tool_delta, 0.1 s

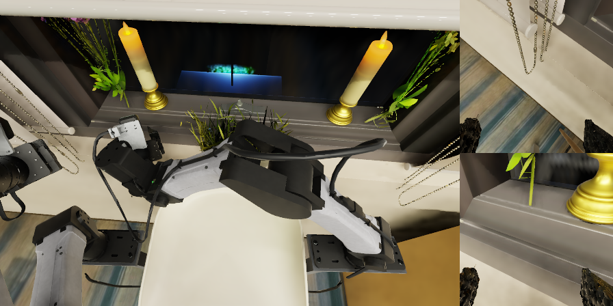R -262 460 354, -38 21 90, 92 5 38, 73. L -422 390 221, -39 72 57, 83 0 56, 74. Camera 573, -1 84 54, 100 1 0

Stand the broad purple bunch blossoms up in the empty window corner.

R529502489499505507501 L500500500500500500500
